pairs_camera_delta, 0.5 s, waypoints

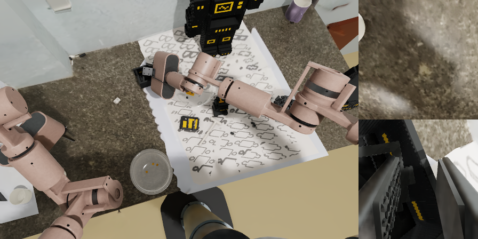R -118 -203 868, -49 -36 80, 15 -93 -32, 22. L -384 98 715, 2 29 96, 56 -80 23, 82. Camera 833, 0 -30 -96

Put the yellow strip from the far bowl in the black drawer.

R: position x=-1 y=-13 z=-42 rotation rx=+0.1 ry=-0.1 rz=+0.2 grip=-2 | L: position x=+0 y=+0 z=+0 rotation rx=-0.1 ry=+0.0 rz=+0.0
